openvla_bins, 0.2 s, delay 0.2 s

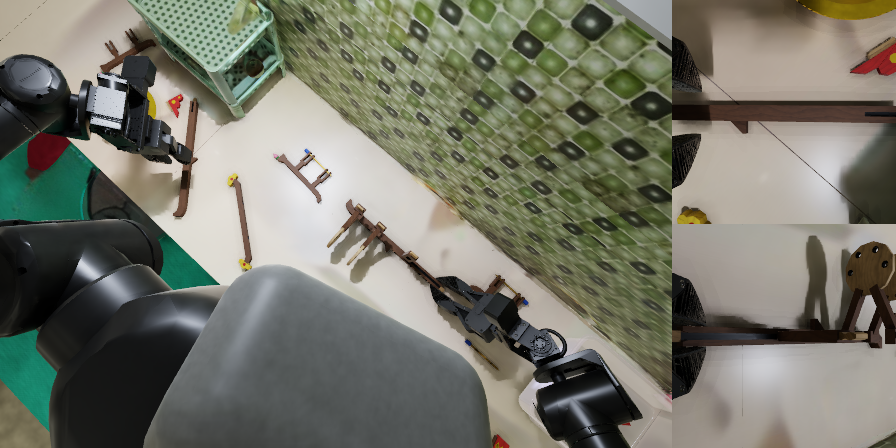R 235 141 826, -53 -35 77, 67 -73 12, 16. L -366 -145 818, 0 16 99, 100 5 0, 33. Camera 851, 0 -15 -99

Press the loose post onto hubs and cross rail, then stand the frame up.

128 128 128 128 128 128 0 128 130 141 128 128 128 88
